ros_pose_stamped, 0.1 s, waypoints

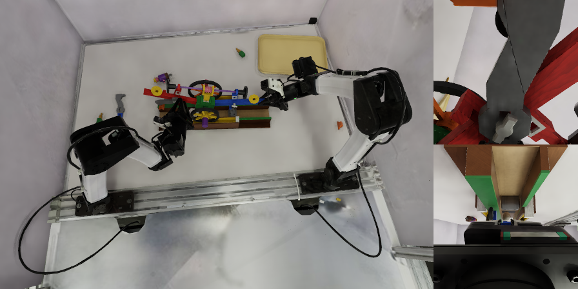R 313 -195 89, 6 85 -53, -100 7 0, 14. L 312 101 140, 99 -13 -1, 6 41 91, 19. Camera -145 5 885, 36 -2 -93, -9 -100 -2
right_pose: {position: {x: 0.3128, y: -0.1952, z: 0.0894}, orientation: {x: -0.595, y: 0.639, z: 0.332, w: 0.356}}
right_gripper: {position: 0.0136}
left_pose: {position: {x: 0.3121, y: 0.1013, z: 0.1395}, orientation: {x: 0.422, y: 0.570, z: 0.343, w: 0.616}}
left_gripper: {position: 0.0194}

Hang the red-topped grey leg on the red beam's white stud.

right_pose: {position: {x: 0.3133, y: -0.1956, z: 0.0896}, orientation: {x: -0.597, y: 0.638, z: 0.333, w: 0.355}}
right_gripper: {position: 0.0000}
left_pose: {position: {x: 0.3113, y: 0.1032, z: 0.1405}, orientation: {x: 0.421, y: 0.570, z: 0.350, w: 0.612}}
left_gripper: {position: 0.0000}
